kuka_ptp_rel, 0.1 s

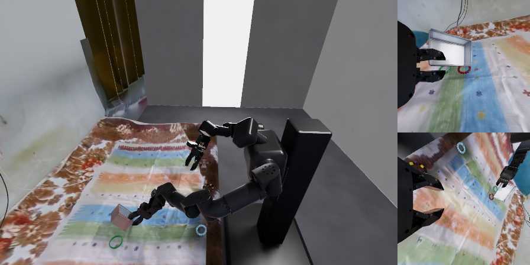R joints -12 -52 4 -132 -58 80 5, 421 -217 187, 44 39 -81, 65 -76 -1, 30. L joints -77 21 -102 -62 7 45 -17, 724 196 126, 73 10 -68, -69 6 -72, 2. Camera 283 825 1173, 5 -84 -54, -100 -6 0

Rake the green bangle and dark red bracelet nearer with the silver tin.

R: GRIP(29.7)
L: PTP_REL {A1 0.27, A2 -0.09, A3 -0.06, A4 0.32, A5 -0.08, A6 -0.21, A7 0.25}
L: GRIP(0.0)
